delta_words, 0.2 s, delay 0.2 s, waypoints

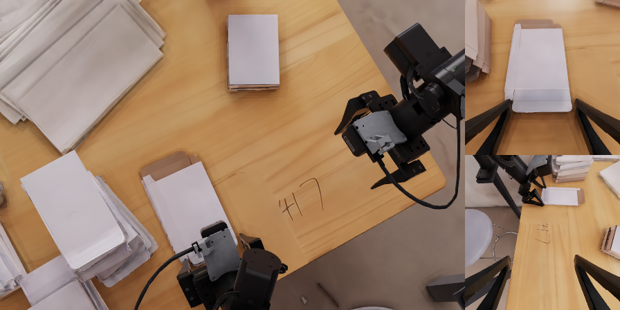R 196 1127 232, -57 73 -38, -53 4 85, 98. L -28 1248 93, -28 75 60, 91 1 42, 97. Camera 1264, 0 98 20, 100 0 0

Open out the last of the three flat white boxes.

R right 0 tipaway 0 open 1 L down 2 away 1 tipaway 0 open 1
